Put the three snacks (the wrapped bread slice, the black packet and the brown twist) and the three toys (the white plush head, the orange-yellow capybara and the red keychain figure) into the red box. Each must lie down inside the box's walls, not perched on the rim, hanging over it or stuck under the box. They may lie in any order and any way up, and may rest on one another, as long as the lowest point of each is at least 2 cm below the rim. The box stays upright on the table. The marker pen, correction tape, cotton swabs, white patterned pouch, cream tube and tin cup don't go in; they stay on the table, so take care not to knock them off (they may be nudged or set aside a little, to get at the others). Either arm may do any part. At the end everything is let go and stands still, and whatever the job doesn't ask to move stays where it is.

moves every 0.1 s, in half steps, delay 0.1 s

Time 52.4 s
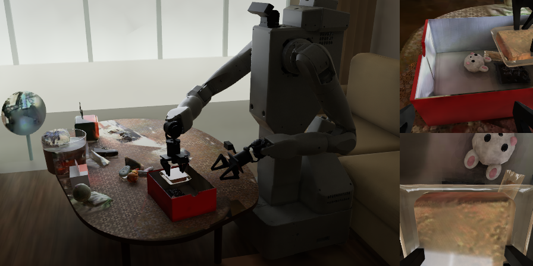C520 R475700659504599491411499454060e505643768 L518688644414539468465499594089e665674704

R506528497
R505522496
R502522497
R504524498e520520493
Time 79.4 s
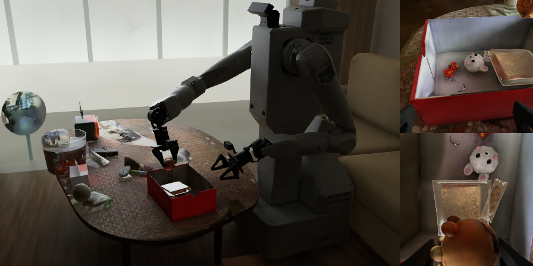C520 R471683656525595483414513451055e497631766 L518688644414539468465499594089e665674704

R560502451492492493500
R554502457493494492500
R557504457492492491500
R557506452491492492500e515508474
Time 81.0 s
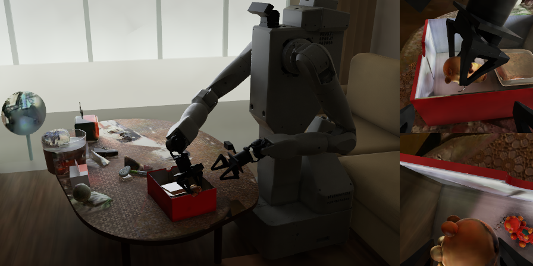C520 R498705634540588474423516438055e513643750 L518688644414539468465499594089e665674704

R505524496
R504522498
R504520498
R501516498
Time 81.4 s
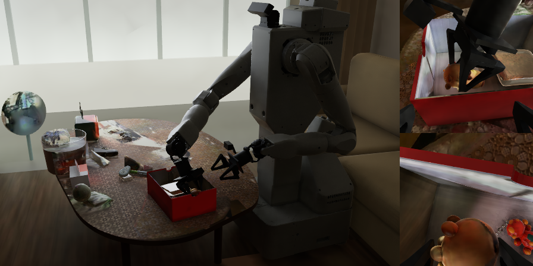C520 R499709634540588474424516438055e514644748 L518688644414539468465499594089e665674704

R500514496
R502514497
R502514497
R503510499498500499518
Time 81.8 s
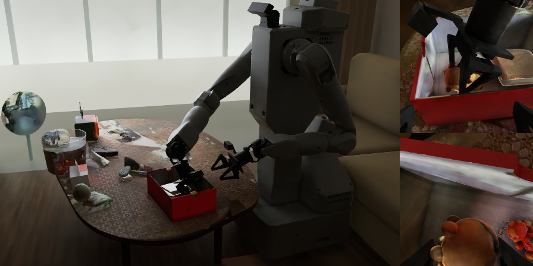C520 R498712634540588474423516438055e515645747 L518688644414539468465499594089e665674704

R503506499498500499518
R501502498498500499512
Re493492501
Re492492502
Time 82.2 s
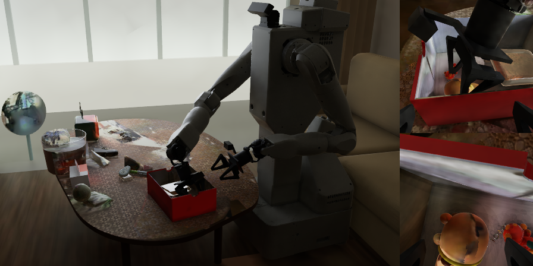C520 R499713633540588473424516438071e516645747 L518688644414539468465499594089e665674704

hold
R493494496
R497498498
hold
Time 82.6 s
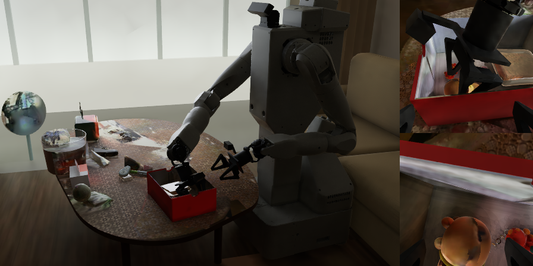C520 R500713633541587473424516437071e516645747 L518688644414539468465499594089e665674704

hold
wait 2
R502476501
R500452500
R496424500
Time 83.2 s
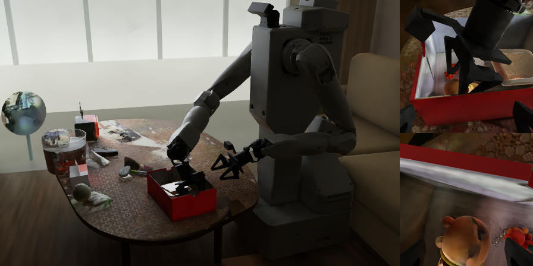C520 R500713633540587473424516437071e515645747 L518688644414539468465499594089e665674704

R494408499
R493398508
R492396518
R493404540
